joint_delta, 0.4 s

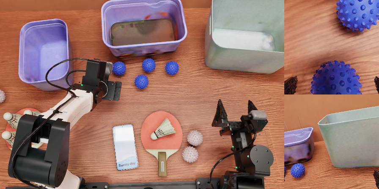R joints -7 1 0 -1 -8 9, 242 -258 183, 100 0 -3, -1 -99 -16, 93. L joints -13 100 50 -12 0 0, 376 158 38, 47 -11 -88, -23 -97 0, 83. Camera 20 34 893, 35 -1 -94, -3 -100 0

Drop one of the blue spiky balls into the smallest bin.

L501519487526501500493
